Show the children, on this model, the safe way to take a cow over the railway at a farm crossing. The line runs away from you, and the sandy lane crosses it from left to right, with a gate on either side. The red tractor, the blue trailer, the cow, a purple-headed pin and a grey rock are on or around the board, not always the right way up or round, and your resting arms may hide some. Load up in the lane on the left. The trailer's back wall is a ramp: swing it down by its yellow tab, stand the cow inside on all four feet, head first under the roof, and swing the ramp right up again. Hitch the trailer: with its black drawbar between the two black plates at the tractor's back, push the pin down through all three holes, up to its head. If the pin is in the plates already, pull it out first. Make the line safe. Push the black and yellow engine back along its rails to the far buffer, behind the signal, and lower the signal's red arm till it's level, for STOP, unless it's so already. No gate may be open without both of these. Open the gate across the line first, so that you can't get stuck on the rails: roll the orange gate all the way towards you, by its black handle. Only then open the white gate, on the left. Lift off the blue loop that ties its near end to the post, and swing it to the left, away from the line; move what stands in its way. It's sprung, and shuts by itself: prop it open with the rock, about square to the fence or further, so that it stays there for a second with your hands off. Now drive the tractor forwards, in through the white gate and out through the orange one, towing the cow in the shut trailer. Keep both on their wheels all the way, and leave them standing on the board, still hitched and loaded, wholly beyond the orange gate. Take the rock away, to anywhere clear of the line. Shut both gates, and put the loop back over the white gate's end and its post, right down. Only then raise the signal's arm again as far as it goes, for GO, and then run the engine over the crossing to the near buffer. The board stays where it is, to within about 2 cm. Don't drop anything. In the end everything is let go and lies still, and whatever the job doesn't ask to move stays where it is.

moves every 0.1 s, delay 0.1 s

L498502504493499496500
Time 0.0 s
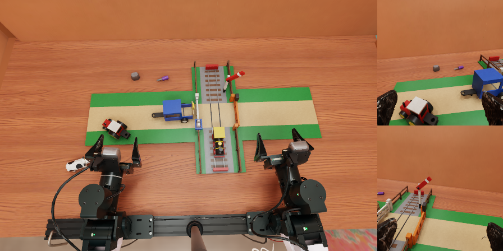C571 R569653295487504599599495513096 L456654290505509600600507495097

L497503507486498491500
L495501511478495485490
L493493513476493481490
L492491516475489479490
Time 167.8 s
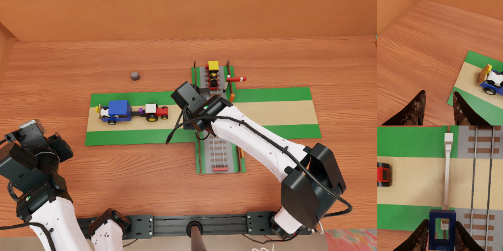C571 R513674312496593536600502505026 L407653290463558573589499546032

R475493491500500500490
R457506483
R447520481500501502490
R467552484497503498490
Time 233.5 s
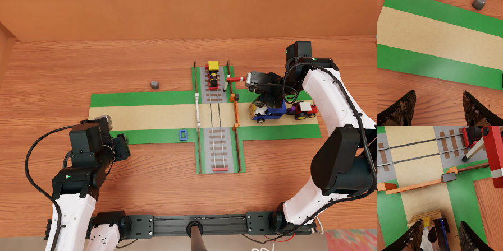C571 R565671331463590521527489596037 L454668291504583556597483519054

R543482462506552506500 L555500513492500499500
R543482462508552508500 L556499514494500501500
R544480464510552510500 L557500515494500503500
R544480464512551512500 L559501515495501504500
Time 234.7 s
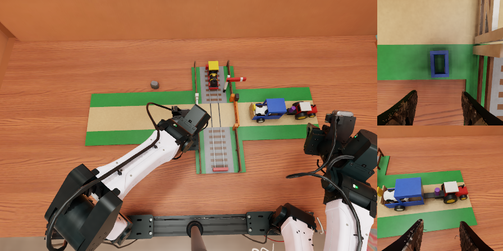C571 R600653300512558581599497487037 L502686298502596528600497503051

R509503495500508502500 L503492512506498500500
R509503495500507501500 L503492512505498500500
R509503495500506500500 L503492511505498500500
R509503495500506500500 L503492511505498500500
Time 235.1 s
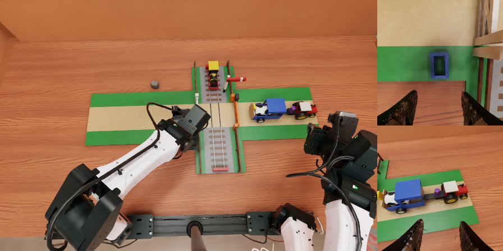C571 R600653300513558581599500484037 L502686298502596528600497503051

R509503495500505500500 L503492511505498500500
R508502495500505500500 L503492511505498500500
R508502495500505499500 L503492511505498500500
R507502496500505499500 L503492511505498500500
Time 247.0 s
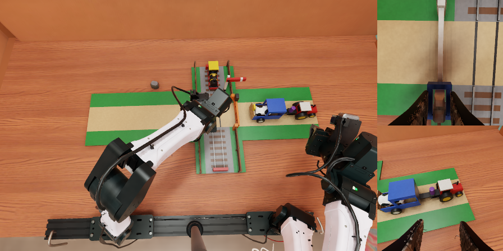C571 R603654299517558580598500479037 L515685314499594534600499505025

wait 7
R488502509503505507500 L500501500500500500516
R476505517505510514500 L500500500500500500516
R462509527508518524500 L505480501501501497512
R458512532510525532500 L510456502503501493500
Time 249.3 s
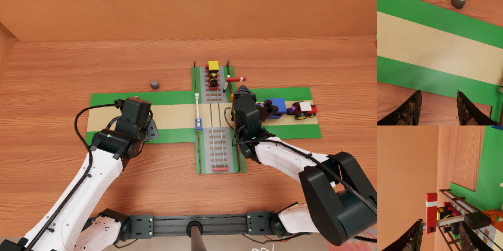C571 R551670339511539591502592460037 L468667303499586552595485528041

R497491511504502504500 L437479483514497505500
R496491510504501502500 L438479483514498507500
R496492509503501502500 L440479484513499509500
R496493509503501501500 L441480484513499510500
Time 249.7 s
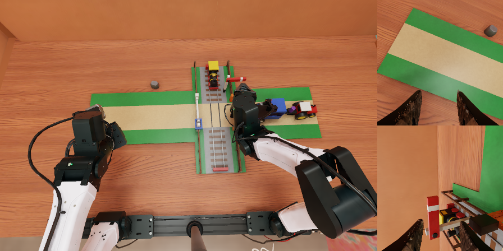C571 R551670340511539592497592461037 L443662298486577562591485538041

R497493509 L442480484512500512500
R497494509 L443480484511500514500
R496493509 L444480484510501516500
R496493509 L444479485509500518500
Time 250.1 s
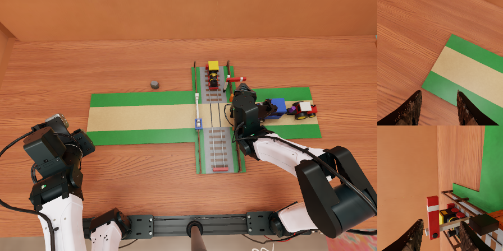C571 R551670340511539592497592461037 L419658292469567568587491548041

R497493509 L468484490506504513500
R497492509 L492491496502507507500
R497492508 L506495500501508503500
R497492509 L506493501502506503500
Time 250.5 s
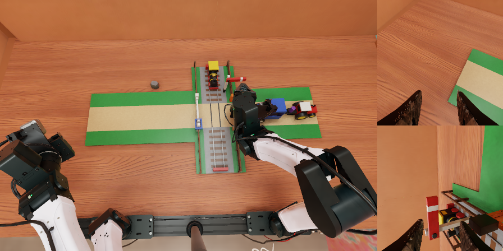C571 R551670340511539592497592461037 L407655289461560570587498550041

R497492509 L505493500503504502500
R497492509 L504493499503503502500
R497492509 L504493499503503502500
R497492509 L504492499503503502500
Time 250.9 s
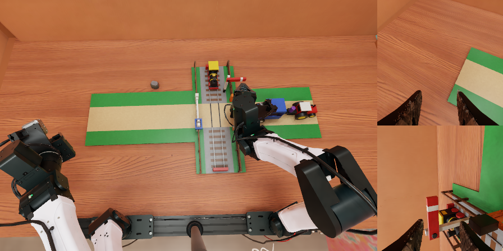C571 R551670341511539592496592462037 L407655289462560570587499549041

R497494506 L504491500503503502500
R499497503 L503491500503503502500
L503491500503503502500
L503491500503503502500
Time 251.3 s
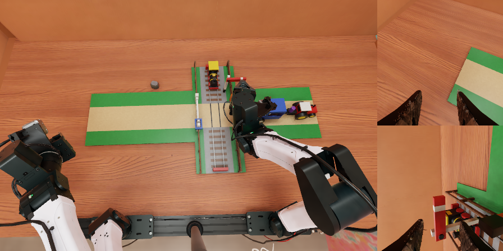C571 R550668342511537592496593463037 L407656289462560570587499549041

L503491500503503502500
L503491500503503502500
L503491499503503502500
L502493499502502502500
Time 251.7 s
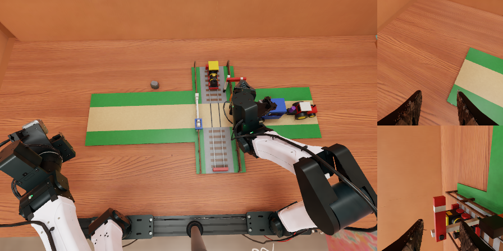C571 R551668342512537592496593464037 L408655289462560571588499548041

L502496500
L501498500
L501498500
L501498499
L501498499
L501498500
L501498500
L501498500
L501498499
R505502507499500499500 L501498499
R511504514499501498500 L501498500
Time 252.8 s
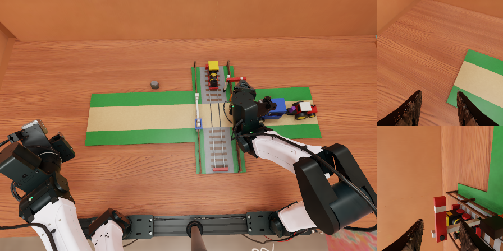C571 R551668343512536592496593464037 L408654289463558572589499546041

R511507519
R509509519
R503508516499498499500
R501506514499497499500
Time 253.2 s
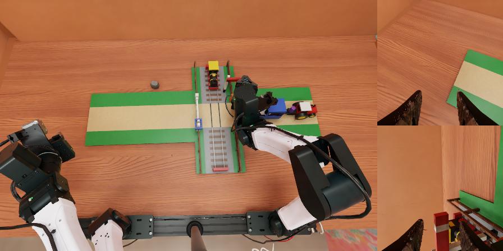C571 R553670349515536592495593464037 L408654289463558572589499546041

R501505512499497499500
R502504510
R501503506
R501502503
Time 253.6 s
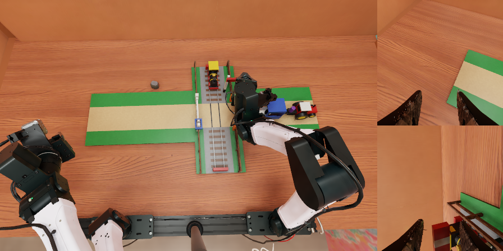C571 R554671352514537592495593464037 L408653289462558572589500546041

R500501501
hold
R501501501500498499474
R501502501500498499474
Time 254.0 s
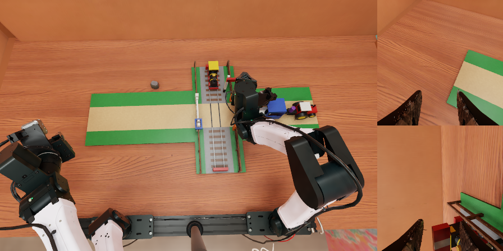C571 R554671353514536592495593464030 L408653289462558573589500546041

R501503500499498499488
R501502500499499500493
R501502500499499500493
R501502500499499500493
R498497499500500489490
R496492497500500478490
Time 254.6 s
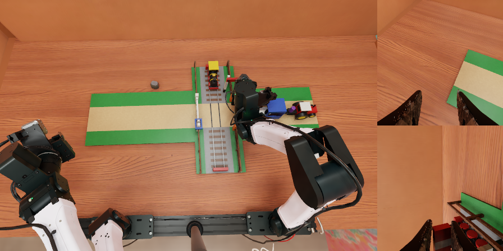C571 R554671353514536592498593464018 L408653289462558572589500546041

R497486497500502465504
R495482497501502456500
R492481497500502450500
R490482496499501448500
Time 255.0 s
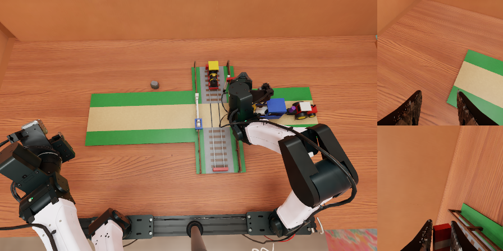C571 R553667353525527593528590466018 L408653289462558572589500546041

R488484497497501451500
R487488497496500455500
R490493497495500469500
R493498497495500480500
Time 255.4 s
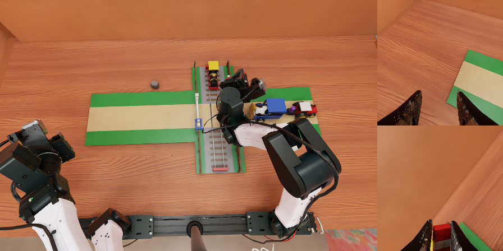C571 R551662353535510593563571468018 L408653289462558572589500546041

R492501498496498490500
R491503499497496495500
R491503499497496496500
R491503499497496496500
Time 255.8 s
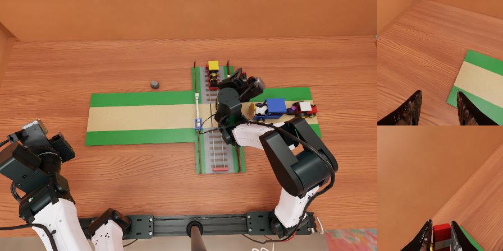C571 R550661353536509593568566467018 L408653289462558572589500546041

R491503499497496496500
R492503499497496496500
R492503499497496496500
R492503499497497496500
R492503499497497496500
R492503499497497496500
R492503499497497496500
R492503499497497496500
R492503499497497496500
R492503499497497496500
R492503499497496496500
R493502499498497496500
R493503499498497496500
R493503499498497496500
R493503499498497496500
R493503499498497496500
R493503499498497496500
R493503499498497496500
R493503499498497496500
R493503499498497496500
R494503499498497497500
R494503499498497497500
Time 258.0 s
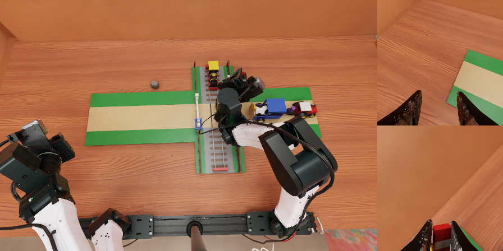C571 R550661353537508593569565467018 L408653289462558572589500546041

R494503499498497497500
R494503499498497497520
R494503499498497497520
R497502500499498500511
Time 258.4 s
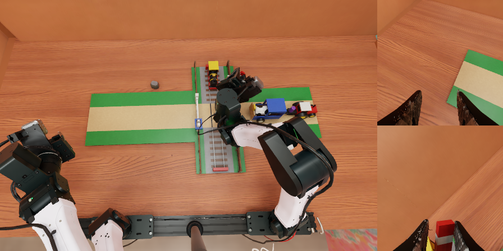C571 R548662352534509594573561468031 L408653289462558572589500546041

R508501501501502504500
R508501501501502505500
R509500501501503505500
R506497487500503502500
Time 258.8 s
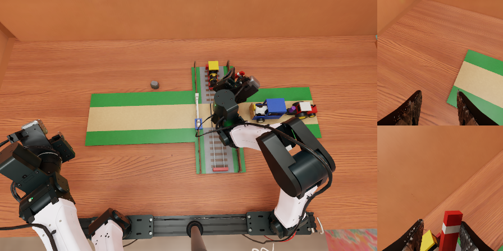C571 R546662352532510594575558469037 L408653289462558572589500546041

R505493474499503500500
R499490466495501500500
R498482465494501501500
R494476487489499503500
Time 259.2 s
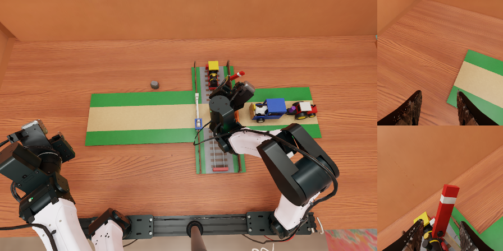C571 R542666345528517594581548467037 L408653289462558572589500546041

R492479506482497503500
R487484519477496506500
R481485522476497508500
R482487522476500510494
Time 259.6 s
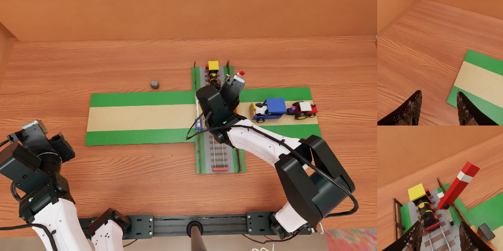C571 R536668342524547585590521463037 L408653289462558572589500546041

R483494523474503509494
R486505522471506508500
R487507523471508507500
R495514528480510508500
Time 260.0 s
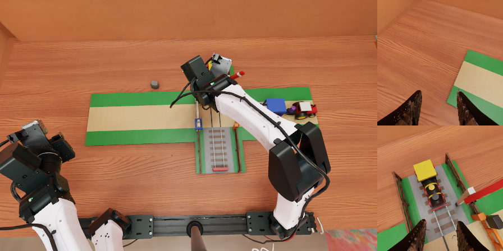C571 R528668345524577560593500463031 L408653289462558572589499546041

R503523532489511508500
R512518523496511507500
R515508515500511505500
R514495509503510504500
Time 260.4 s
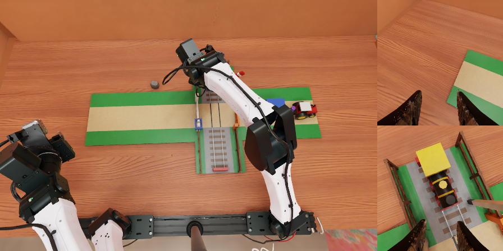C571 R524676351522587544593495463031 L408653289462558572589499546041

R513490509505510503500
R515492508504510502500
R515492509504511502500
R515492509504511502500
